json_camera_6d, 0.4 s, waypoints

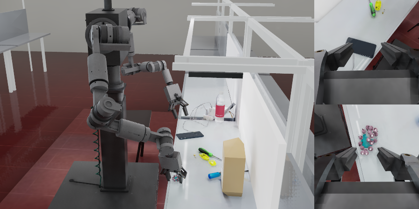R 86 361 1682, 17 70 69, 94 10 -33, 49. L 151 72 2152, 33 93 -14, -83 22 -51, 65. Base. Camera 936, 0 -94 -34
{"right": {"position": [0.086, 0.361, 1.682], "rotation": [0.305, -0.706, 0.639, 0.937, 0.104, -0.333], "gripper": 0.049}, "left": {"position": [0.151, 0.072, 2.152], "rotation": [0.442, -0.286, -0.850, -0.835, 0.215, -0.507], "gripper": 0.065}, "base": [0.000, 0.000, 0.000]}

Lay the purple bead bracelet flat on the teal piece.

{"right": {"position": [0.086, 0.359, 1.683], "rotation": [0.306, -0.706, 0.638, 0.937, 0.105, -0.333], "gripper": 0.053}, "left": {"position": [0.151, 0.072, 2.152], "rotation": [0.436, -0.295, -0.850, -0.837, 0.216, -0.504], "gripper": 0.067}, "base": [0.000, 0.000, 0.000]}
